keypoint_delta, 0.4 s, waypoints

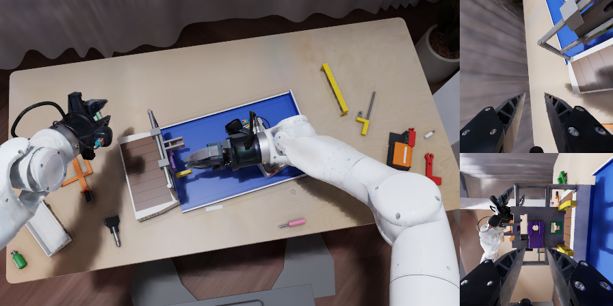R -88 857 258, -98 1 -18, 1 100 0, 38. L -286 800 365, 24 66 71, 2 73 -68, 31. Camera 999, 0 95 32, 100 0 0

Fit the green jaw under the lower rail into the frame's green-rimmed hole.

R500500500500505500500496500 L479516528459521476500539470
